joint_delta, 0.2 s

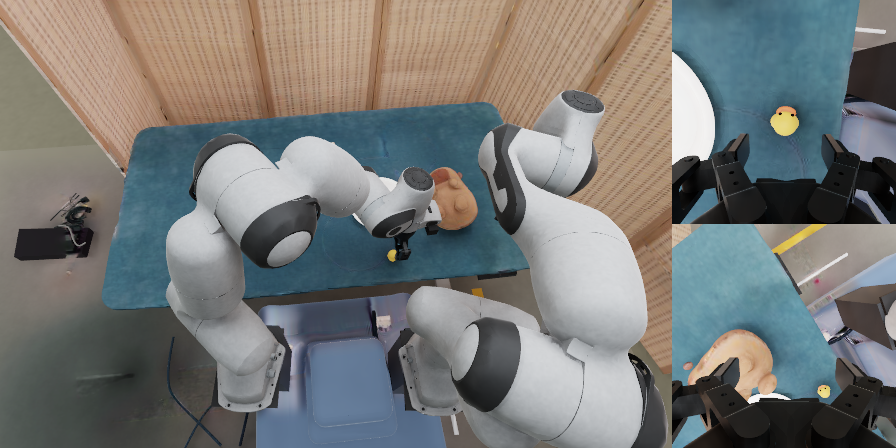R joints -15 -42 -9 -153 -6 112 51, 300 -387 307, 0 0 -100, -90 43 0, 85. L joints -41 12 -13 -138 4 148 -22, 289 -154 86, -1 1 -100, -99 -17 1, 65. Camera -193 20 1086, 48 0 -88, 2 -100 1

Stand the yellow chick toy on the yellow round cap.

R500500500501500498500500 L498497502491504516494500
